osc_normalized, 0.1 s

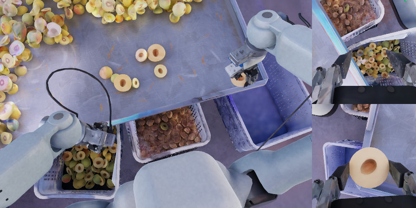R 346 -374 524, -12 -4 -99, 96 26 -13, 68. L 266 173 477, 1 -23 -97, -88 46 -11, 65. Camera 84 31 1438, 26 -7 -96, -26 -96 0

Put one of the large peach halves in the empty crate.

[-0.059, -0.077, 0.001, 0.051, -0.005, -0.055, -0.29, 0.054, -0.025, 0.013, -0.012, 0.003, 0.017, -0.30]
